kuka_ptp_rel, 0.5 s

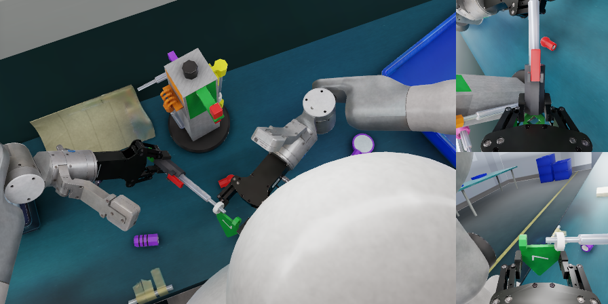R joints 51 39 -100 -84 63 -22 63, 208 26 110, -47 88 -5, 86 45 -23, 49. L joints -34 56 51 -93 2 -47 -56, 352 113 110, -9 -80 -60, -45 57 -69, 24. Camera 86 84 1034, 25 -10 -96, -37 -93 0

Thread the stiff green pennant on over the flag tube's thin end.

R: PTP_REL {A1 0.15, A2 -1.36, A3 0.36, A4 2.03, A5 0.60, A6 0.12, A7 0.90}
R: GRIP(7.3)
L: GRIP(0.0)
